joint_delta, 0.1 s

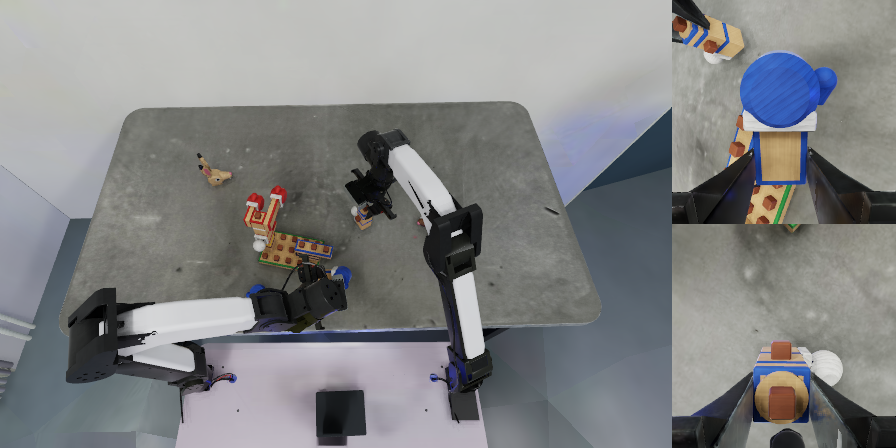R joints 24 133 124 -82 -14 -98, 399 -87 84, -13 22 -97, 86 52 0, 31. L joints -72 81 47 -23 -35 26, 201 19 119, 66 -26 -71, -75 -16 -64, 31. Camera -90 -9 918, 48 0 -88, 0 -100 0

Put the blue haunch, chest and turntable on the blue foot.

R498513599418493525469 L510493490562490478469
